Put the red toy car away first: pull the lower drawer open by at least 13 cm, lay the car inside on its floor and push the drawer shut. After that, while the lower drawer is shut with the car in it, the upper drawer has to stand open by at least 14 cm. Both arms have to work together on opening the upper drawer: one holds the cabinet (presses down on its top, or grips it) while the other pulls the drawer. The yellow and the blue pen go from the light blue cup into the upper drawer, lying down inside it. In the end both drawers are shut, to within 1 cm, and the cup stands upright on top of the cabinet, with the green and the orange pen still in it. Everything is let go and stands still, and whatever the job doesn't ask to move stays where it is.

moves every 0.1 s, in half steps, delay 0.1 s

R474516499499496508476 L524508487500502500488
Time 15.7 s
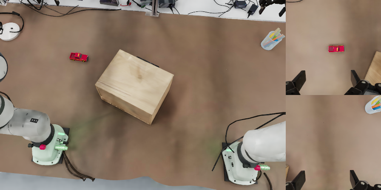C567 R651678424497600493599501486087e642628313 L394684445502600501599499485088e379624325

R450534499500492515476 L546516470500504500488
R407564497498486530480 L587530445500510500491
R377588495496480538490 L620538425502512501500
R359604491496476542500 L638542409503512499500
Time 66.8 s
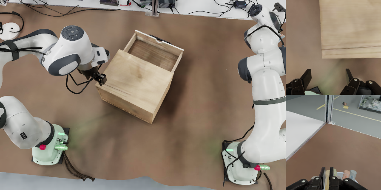C567 R730758477579558517530487405013e636683360 L448721360500600500589500455070e358626284

R512436512501498498487
R518408515
R523388517
R525376518
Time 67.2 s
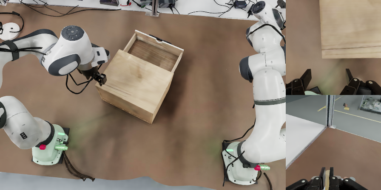C567 R731750478580558519531488405013e637680359 L448721360500600500589500455070e358626284

R526374520
R527378523
R501398513498502505490
R476416504498504510490
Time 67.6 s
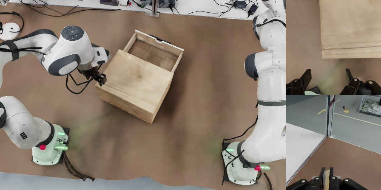C567 R735731479580557518530488405013e639673357 L448721360500600500589500455070e358626284

R421452480499506517490
R376476459498510523490
R341496439498512528490
R322508422499514530490
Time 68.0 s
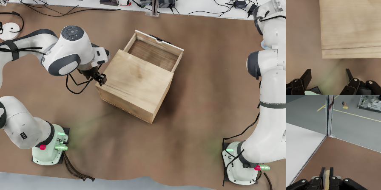C567 R725722478576562516528490405013e636666354 L448721360500600500589500455070e358626284

R319510411500516533490
R324510405500516533490
R331506403502516534490
R334502405503518532490
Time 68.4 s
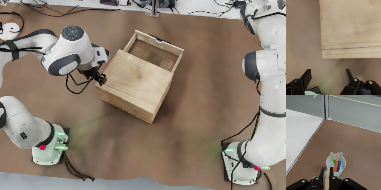C567 R698724468568573512524493403013e625654345 L448721360500600500589500455070e358626284

R335500408503518532490
R336498410503518532490
R337494413503518532490
R341492415504518530490
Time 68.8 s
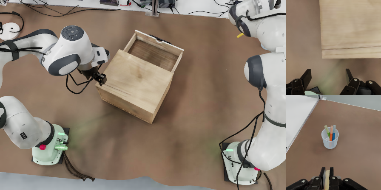C567 R672726456556582508519496402013e620644334 L448721360500600500589500455070e358626284

R344488418506520531490
R346486419506520529490
R347486422506522529490
R348486423505522528490
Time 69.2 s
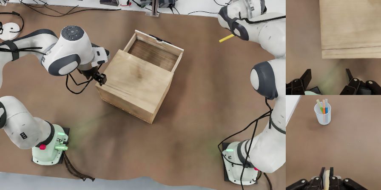C567 R645727444544590505514499401013e619636323 L448721360500600500589500455070e358626284

R349484425504522530490
R351484426505522528490
R352482429505522528490
R352482429505524528490
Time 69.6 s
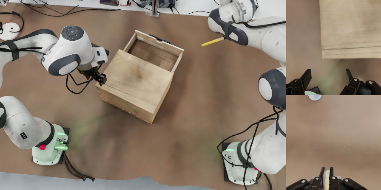C567 R619727432530595503508500400013e620631315 L448721360500600500589500455070e358626284

R353484431505524528490
R354484434505524528490
R354484438505524528490
R355484443505524528490
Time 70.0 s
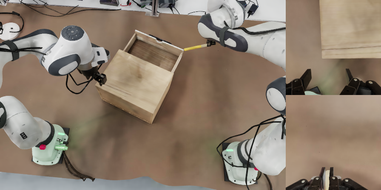C567 R594727419516599501501500400013e622628309 L448721360500600500589500455070e358626284

R355488456505524527490
R357492466507524527490
R362498486506524525490
R366504501506524525490
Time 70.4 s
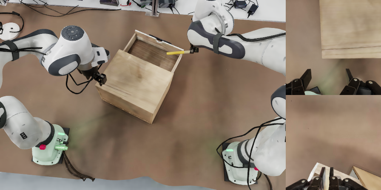C567 R569728408502600500495500400013e621627305 L448721360500600500589500455070e358626284

R371510523505522522490
R372520545504522520490
R374530570504522515490
R373536592505520513490
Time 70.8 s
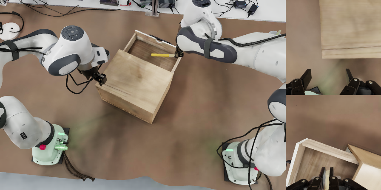C567 R549729404490599500490499401013e617628305 L448721360500600500589500455070e358626284

R377548602506520511490
R381558607504518511490
R407566598503516508490
R430568591504514506490
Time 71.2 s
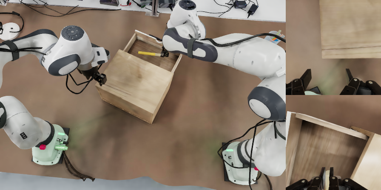C567 R531736409483599501486499401013e607634312 L448721360500600500589500455070e358626284

R454572582503514503490
R465574572504512502490
R472576566504512502490
R474580563504510502490
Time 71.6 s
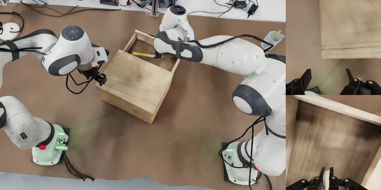C567 R524747413482598502484499401013e600641317 L448721360500600500589500455070e358626284

R481558557501510503490
R487536553501508503490
R491514553503508503490
R495502550503508503490
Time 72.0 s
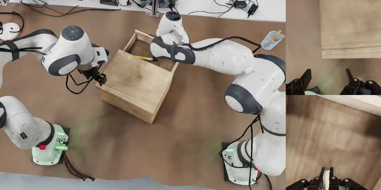C567 R522755415483598502483499401013e596646320 L448721360500600500589500455070e358626284

R496498547503508503490
R497500545503508503490
R499502541502506501490
R495502531
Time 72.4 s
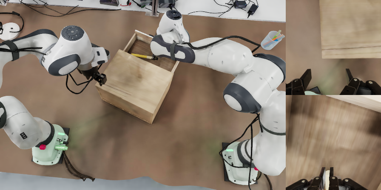C567 R522755418482598503481499402013e596647322 L448721360500600500589500455070e358626284

R492500518
R491498505
R495496498
R499494493
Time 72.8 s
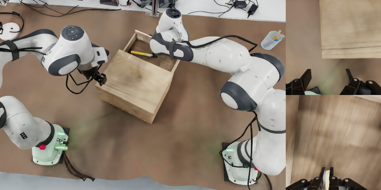C567 R521756422481598504480500402013e595649324 L448721360500600500589500455070e358626284

R505496494
R508496493
R507498494
R507498494
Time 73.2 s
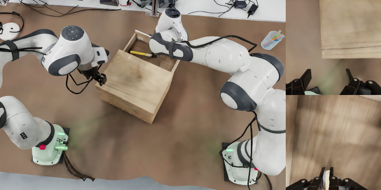C567 R521756421481598504480500402013e595649324 L448721360500600500589500455070e358626284

R506496496
R506496496
R505496498
R505496498
R505496498
R504496495
R504498495
R504500495
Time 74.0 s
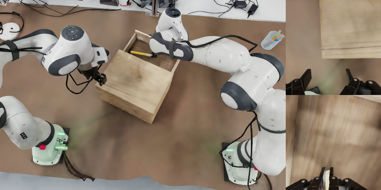C567 R521755421482598503480499402013e595649324 L448721360500600500589500455070e358626284

R504502495
R503502497
hold
hold
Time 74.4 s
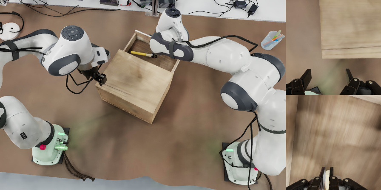C567 R521755421482598503480499402013e595649324 L448721360500600500589500455070e358626284

hold
hold
hold
R499500502502500501519
R499500502502500501519
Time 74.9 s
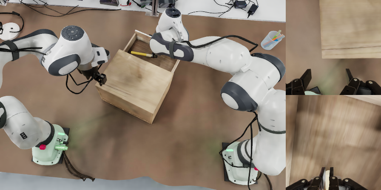C567 R522755421482598503480500402013e596649323 L448721360500600500589500455070e358626284

R504480500502500501519
R508460497502500501510
R517426492
R524400485
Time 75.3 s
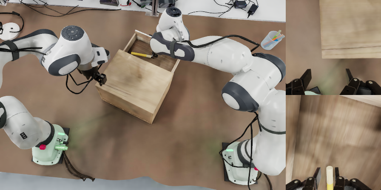C567 R522752421482598504480501402032e597647322 L448721360500600500589500455070e358626284

R548390471
R567390463
R604410446
R632430432
